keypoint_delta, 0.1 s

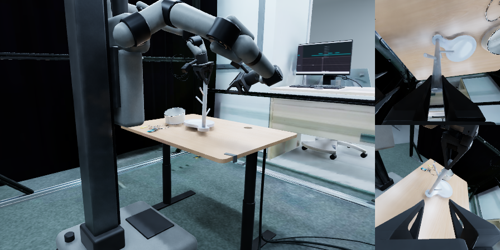R 192 76 1141, -70 42 57, 41 -42 81, 54. L 88 54 1237, 20 97 13, -50 -1 87, 20. Camera 316, 0 21 98, 100 0 0

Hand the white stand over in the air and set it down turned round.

R485509528477474478482488492 L488492506522499477496498509
